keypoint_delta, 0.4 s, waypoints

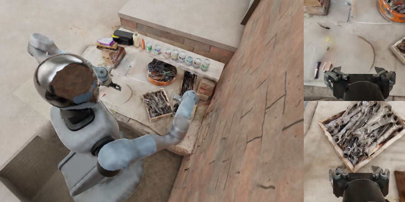R 170 1250 644, -28 95 13, 33 -3 94, 87. L -294 1124 783, 10 96 27, 94 0 -34, 104. Camera 1273, 0 86 51, 100 0 0

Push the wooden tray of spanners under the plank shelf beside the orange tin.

R494500503501501504498501496 L495497493499500500497501495
